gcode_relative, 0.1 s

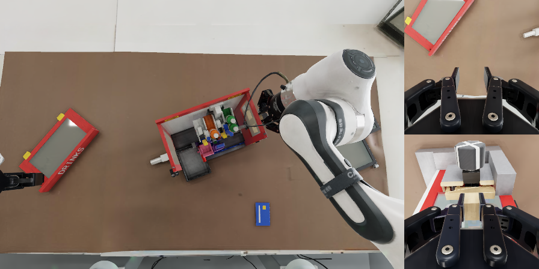R 606 -181 190, -7 25 -96, -95 -31 -1, 21. L 421 419 341, 0 1 -100, 6 -100 0, 41. Camera 451 20 890, 14 -2 -99, 0 -100 2

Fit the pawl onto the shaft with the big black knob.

T1 G91 G1 X0.9 Y0.5 Z-1.3 A0.2 B0.0 C0.1 S0.0
T2 G91 G1 X0.0 Y0.0 Z0.0 A0.0 B0.0 C0.0 S40.8
